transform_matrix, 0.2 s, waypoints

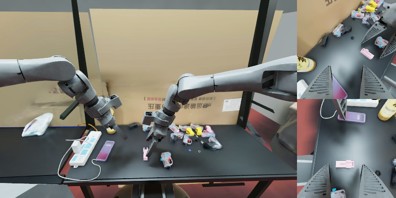R 215 27 65, 0 37 -93, 100 2 0, 93. L 244 176 138, 26 -32 -91, -76 -65 1, 92. Base. Camera -243 26 589, 89 0 -46, 1 -100 1
right matrix: -0.021 1.000 -0.004 0.215 0.930 0.021 0.368 0.027 0.368 0.004 -0.930 0.065; gripper: 0.093
left matrix: 0.594 -0.761 0.261 0.244 -0.692 -0.648 -0.318 0.176 0.411 0.008 -0.912 0.138; gripper: 0.092
base: 0.000 0.000 0.000

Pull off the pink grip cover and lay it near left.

right matrix: -0.021 1.000 -0.004 0.215 0.929 0.021 0.370 0.031 0.370 0.004 -0.929 0.045; gripper: 0.094
left matrix: 0.593 -0.762 0.260 0.244 -0.692 -0.648 -0.318 0.176 0.411 0.009 -0.912 0.138
